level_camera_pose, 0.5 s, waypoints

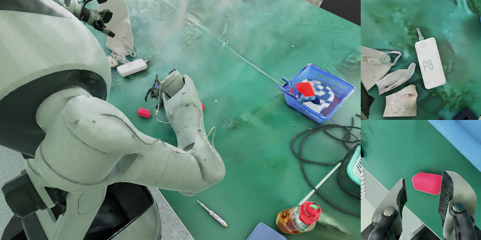R -106 763 645, -39 79 47, 68 59 -43, 37. L -300 599 936, 78 59 21, 26 0 -96, 121. Camera 847, 0 82 58, 100 0 0
R474691411461579547568559457037 L425650484578559521526500404121

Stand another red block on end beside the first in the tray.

R472691409460583539508546411036
